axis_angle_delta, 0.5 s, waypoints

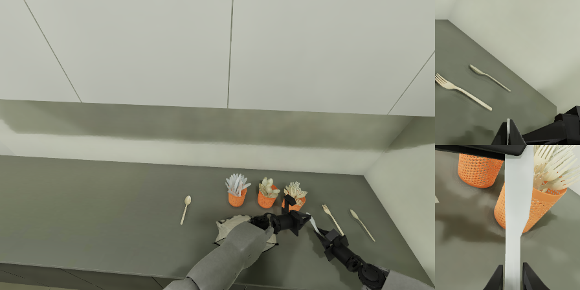R 469 -368 112, 86 32 -39, 46 -81 36, 15. L 498 -315 181, 21 -97 -8, -81 -22 54, 1. Base. Camera 155 59 884, 74 0 -67, 0 -100 0

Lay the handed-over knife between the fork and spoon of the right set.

right position: 0.0 0.0 0.0; rotation: 0.97 0.23 -0.01 0.1; gripper: 0.4
left gripper: 0.0
base: 0.0 0.0 0.0
